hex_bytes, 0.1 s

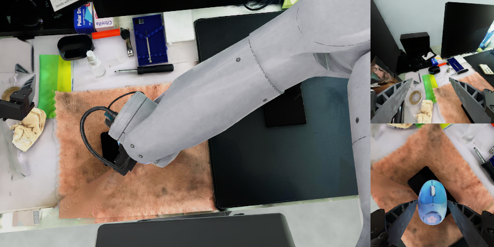R -98 805 152, -17 98 11, 54 0 84, 59. L -308 665 245, 17 61 77, 98 -1 -21, 83. Camera 859, 0 97 24, 100 0 0

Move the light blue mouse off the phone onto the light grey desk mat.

6E98017DB7FC80F7FEC63800800800800800800000
